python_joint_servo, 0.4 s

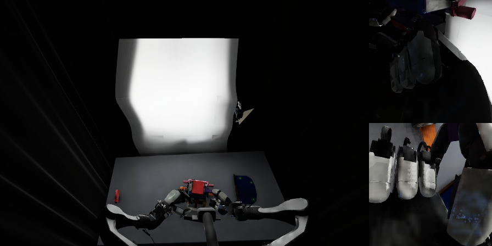R joints -50 -53 39 124 30 -10, 400 -126 124, 95 31 -1, 0 1 100, 11, tips 31 93 73, 33 55 78, 25 75 10, 40 75 -2, 55 74 -17. L joints 62 -66 55 -5 -66 24, 318 22 141, -36 -93 12, 93 -33 18, 24, tips 35 -99 69, 35 -48 71, 16 -73 11, 31 -72 -3, 44 -72 -18. Camera -56 55 1193, 70 -2 -71, -4 -100 -2
right.servo_j([-0.872, -0.926, 0.677, 2.169, 0.522, -0.179])
right.gripper.move(0.011)
right.move_thumb(0.031, 0.093, 0.073)
right.move_index(0.033, 0.055, 0.078)
right.move_middle(0.025, 0.075, 0.010)
right.move_ring(0.040, 0.075, -0.002)
right.move_little(0.055, 0.074, -0.017)
left.servo_j([1.082, -1.156, 0.951, -0.089, -1.148, 0.419])
left.gripper.move(0.024)
left.move_thumb(0.035, -0.099, 0.069)
left.move_index(0.035, -0.048, 0.071)
left.move_middle(0.016, -0.073, 0.011)
left.move_ring(0.031, -0.072, -0.003)
left.move_little(0.044, -0.072, -0.018)

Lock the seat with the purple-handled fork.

right.servo_j([-0.858, -0.942, 0.679, 2.178, 0.535, -0.187])
right.gripper.move(0.000)
left.gripper.move(0.031)
left.move_thumb(0.035, -0.098, 0.069)
left.move_ring(0.030, -0.072, -0.004)
